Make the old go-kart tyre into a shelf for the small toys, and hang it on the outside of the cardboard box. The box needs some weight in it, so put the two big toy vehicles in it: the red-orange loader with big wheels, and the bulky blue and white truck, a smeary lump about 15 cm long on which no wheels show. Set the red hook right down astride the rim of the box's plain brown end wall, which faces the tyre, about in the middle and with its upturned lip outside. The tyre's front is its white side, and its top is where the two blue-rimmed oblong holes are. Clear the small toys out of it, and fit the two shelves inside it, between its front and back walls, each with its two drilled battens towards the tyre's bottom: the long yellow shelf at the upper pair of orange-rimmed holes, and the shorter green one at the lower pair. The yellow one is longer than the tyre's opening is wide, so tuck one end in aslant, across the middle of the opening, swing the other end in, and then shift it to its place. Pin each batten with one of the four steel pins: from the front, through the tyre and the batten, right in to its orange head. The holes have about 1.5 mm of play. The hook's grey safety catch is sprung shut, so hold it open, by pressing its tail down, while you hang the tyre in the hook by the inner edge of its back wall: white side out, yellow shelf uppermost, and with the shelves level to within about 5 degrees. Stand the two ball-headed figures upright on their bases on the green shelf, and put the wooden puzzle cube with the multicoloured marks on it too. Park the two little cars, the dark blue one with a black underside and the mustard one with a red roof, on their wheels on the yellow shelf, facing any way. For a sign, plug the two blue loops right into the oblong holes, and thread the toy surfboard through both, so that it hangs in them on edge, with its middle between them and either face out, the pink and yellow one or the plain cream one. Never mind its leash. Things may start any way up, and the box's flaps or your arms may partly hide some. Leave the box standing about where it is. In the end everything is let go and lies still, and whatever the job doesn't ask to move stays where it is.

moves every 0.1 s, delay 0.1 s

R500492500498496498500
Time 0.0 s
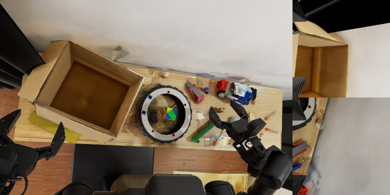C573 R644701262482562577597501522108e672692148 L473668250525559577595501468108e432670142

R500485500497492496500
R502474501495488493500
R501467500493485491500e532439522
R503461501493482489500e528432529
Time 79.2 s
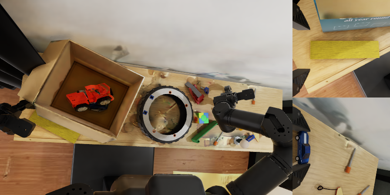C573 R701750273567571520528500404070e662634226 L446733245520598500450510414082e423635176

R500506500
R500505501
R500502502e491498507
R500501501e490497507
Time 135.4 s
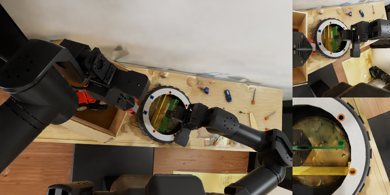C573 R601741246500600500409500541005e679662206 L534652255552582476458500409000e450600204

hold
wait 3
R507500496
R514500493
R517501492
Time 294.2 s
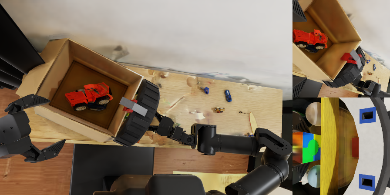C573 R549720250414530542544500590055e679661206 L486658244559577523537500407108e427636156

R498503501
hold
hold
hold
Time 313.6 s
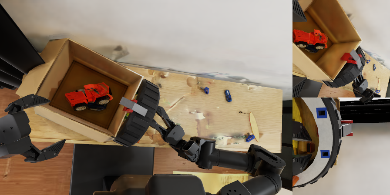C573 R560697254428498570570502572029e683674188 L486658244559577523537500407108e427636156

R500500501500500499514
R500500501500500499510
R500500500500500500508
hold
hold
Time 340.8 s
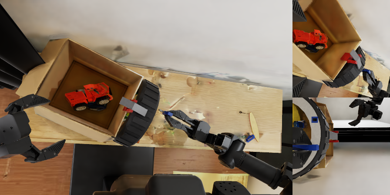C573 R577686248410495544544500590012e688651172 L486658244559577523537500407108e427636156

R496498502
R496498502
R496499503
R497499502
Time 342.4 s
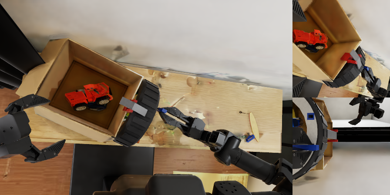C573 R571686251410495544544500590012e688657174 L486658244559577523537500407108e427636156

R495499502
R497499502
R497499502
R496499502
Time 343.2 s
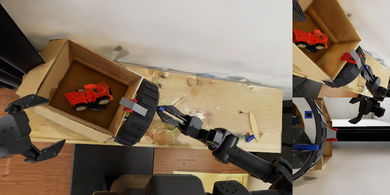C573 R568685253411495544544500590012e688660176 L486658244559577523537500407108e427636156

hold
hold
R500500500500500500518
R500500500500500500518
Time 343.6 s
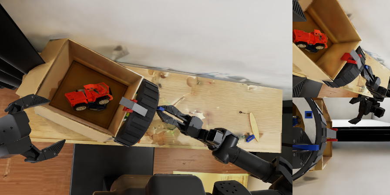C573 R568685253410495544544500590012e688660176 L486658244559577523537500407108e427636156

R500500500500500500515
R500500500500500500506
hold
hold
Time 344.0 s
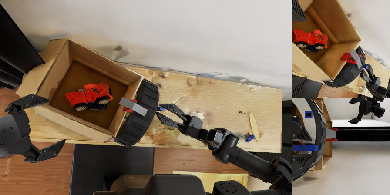C573 R568685253410495544544500590028e688659175 L486658244559577523537500407108e427636156

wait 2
R507499497
R514498493
R523500489
R526501488
R524502490
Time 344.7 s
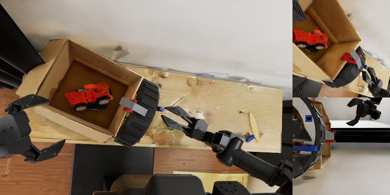C573 R574683249410494544544500590028e688653173 L486658244559577523537500407108e427636156

R519502492
R516502493
R514501494
R511501496
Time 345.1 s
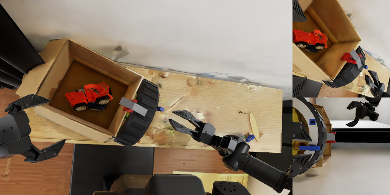C573 R582683246410495544544500590028e688645170 L486658244559577523537500407108e427636156

R509502497
R507502497
R507501497
R506501497
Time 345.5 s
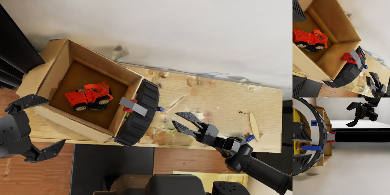C573 R585683244410495544544500590028e688642169 L486658244559577523537500407108e427636156

R506501498
R506501498
R505501499
R503501500
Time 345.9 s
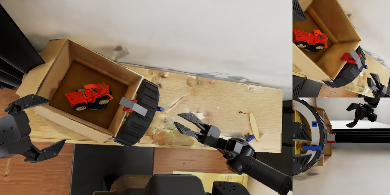C573 R586683243410495544544500590028e687640169 L486658244559577523537500407108e427636156

hold
hold
hold
R510504497498503499511
R518507494497505498511
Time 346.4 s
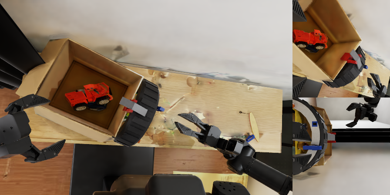C573 R588683243411495545545500589029e687638168 L486658244559577523537500407108e427636156

R529512491494508497508
R537515489493510497500
R549521485490513496500
R558524482488516495500
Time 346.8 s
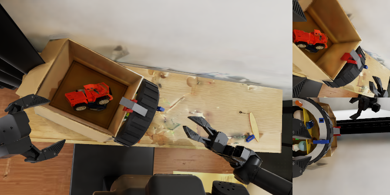C573 R600687240417502555555505583038e685630166 L486658244559577523537500407108e427636156

R562526480488517494500
R562526479488516494500
R562525479488516495500
R562524479488517495500
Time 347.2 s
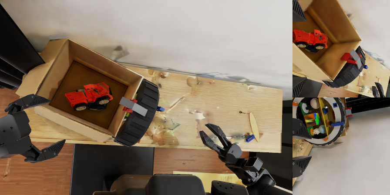C573 R625696232432517572574513566038e681620164 L486658244559577523537500407108e427636156

R561524478488517495500
R561524478488516495500
R561524478488516495500
R561524478487516495500e495491495
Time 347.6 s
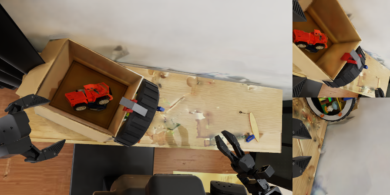C573 R651705225453533582588516544038e679616165 L486658244559577523537500407108e427636156

R560524477487516495500e494490491
R560519480490516495500
R559521480490516495500
R559523478488516495500e494492492
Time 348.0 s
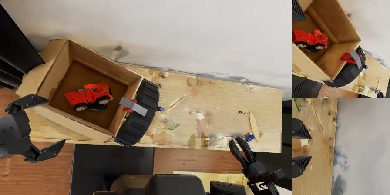C573 R677714216476550584597515519038e678613164 L486658244559577523537500407108e427636156

R557522478488515496500e493491488
R561517482490516495500
R560518482490516495500
R558519483490515495500
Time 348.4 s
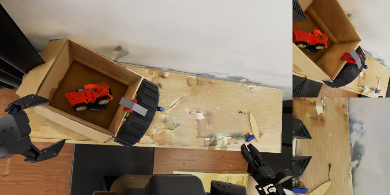C573 R702724207499564576599509493038e676611162 L486658244559577523537500407108e427636156

R550517485491513496500
R541514488493510497500
R529510492495507498500
R520507494496505498500
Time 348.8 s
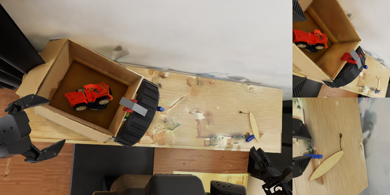C573 R722730201516573567597502474038e677612164 L486658244559577523537500407108e427636156

R511504497498503499500
R506503499
R503502500
hold
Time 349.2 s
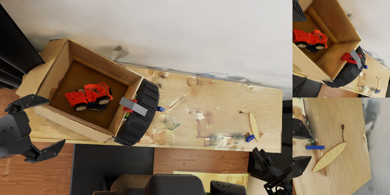C573 R727732199520574564596500471038e677612164 L486658244559577523537500407108e427636156

hold
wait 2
R502512510
R504523518
R502518515
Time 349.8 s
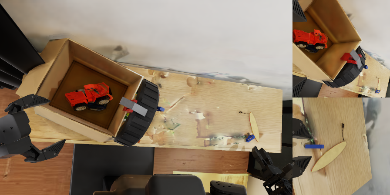C573 R728735202520574564595500470038e678614164 L486658244559577523537500407108e427636156

R503515511
R505516511
R502517512
R502511509
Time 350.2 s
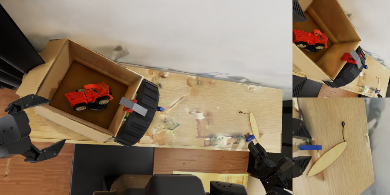C573 R729742207519574564596501471038e681620165 L486658244559577523537500407108e427636156

R502509507
R503508506
R502508505
R502506503
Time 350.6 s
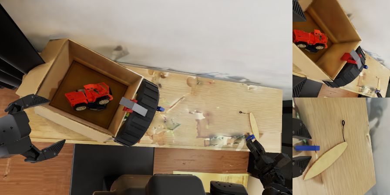C573 R729745210519574564596501471038e683623166 L486658244559577523537500407108e427636156

R501505502
R501504502
R501504503
R501504503
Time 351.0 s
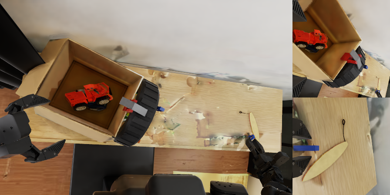C573 R730747211519574564596501471038e683625166 L486658244559577523537500407108e427636156

R501505502
R501503501
R501501500499501499463
R501500499499501499463
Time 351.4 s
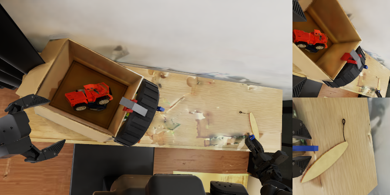C573 R730749212520574564595500470033e684626166 L486658244559577523537500407108e427636156

R499500500500500500473
R499501499500499500490
R499501499500499500490
R499500499500500500490
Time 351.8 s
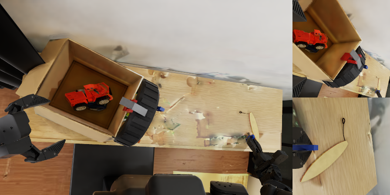C573 R731749212520574564595500470012e684626166 L486658244559577523537500407108e427636156

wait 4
R500486499
R500471499
R503462500
R502462500
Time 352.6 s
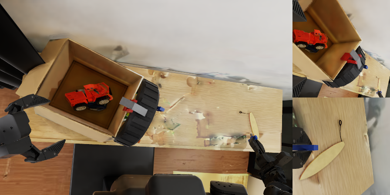C573 R730743212520574564595500470012e682621166 L486658244559577523537500407108e427636156

R501477501
R501492502
R499500502
hold
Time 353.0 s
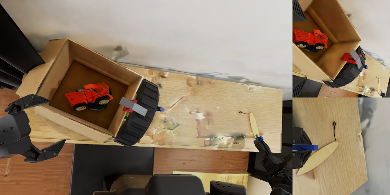C573 R731734212520574564595500470012e678613166 L486658244559577523537500407108e427636156

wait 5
R490497501501498501490
R481494502502495501490
R468491503504492502490
R460489503505491502490
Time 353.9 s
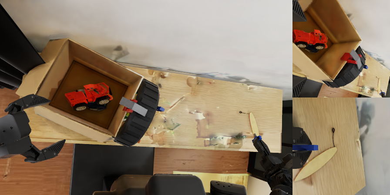C573 R727733213517573566596501474012e677612166 L486658244559577523537500407108e427636156

R448485504506488503490
R439482505507486504490
R436481505508485504490
R436481505508485504490
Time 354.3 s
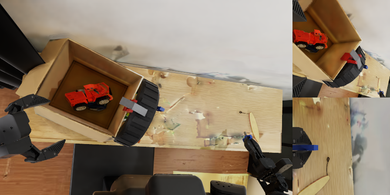C573 R702725216498566575600508495012e676610164 L486658244559577523537500407108e427636156

R437481505507485504490
R437481505508485504490
R437481505508485503490
R436481506508485504490e496497484
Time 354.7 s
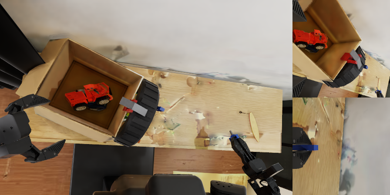C573 R674717219477556579597512520012e675609163 L486658244559577523537500407108e427636156

R436479508508485504490e495497481
R437478509509486504490
R436478509509485504490
R436479509509485504490
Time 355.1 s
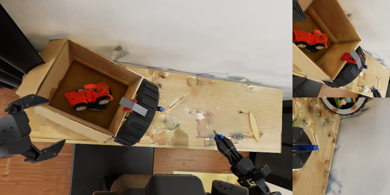C573 R647709221456545577589514543012e674609157 L486658244559577523537500407108e427636156

R436478509509485504490
R435478509509484504490
R434478509510484504490
R433477509510484504490
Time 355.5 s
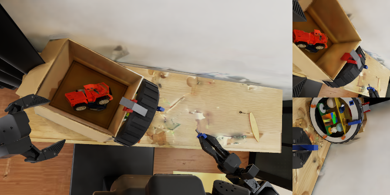C573 R624702224439535571578512561012e674610155 L486658244559577523537500407108e427636156

R434477509509484505490
R435477508509484505490
R437478507509485504490
R440478506509486504490e516527519
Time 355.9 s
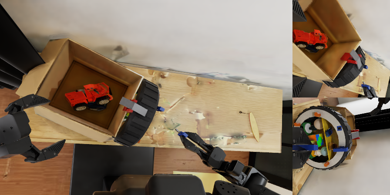C573 R594694227421522557560507580012e679618156 L486658244559577523537500407108e427636156

R451481504507488504490e514525520
R461486502505490503490
R474490502504493502490
R481491501503495502490
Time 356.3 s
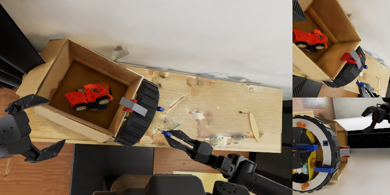C573 R576688229412515546547502589012e684628162 L486658244559577523537500407108e427636156

R489495501
R494496500
R498498500
hold
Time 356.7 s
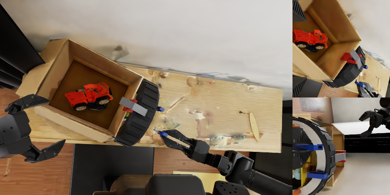C573 R572686229411513543543501590012e685631163 L486658244559577523537500407108e427636156

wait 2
R497499501
R496499502
R495499502
R496500502
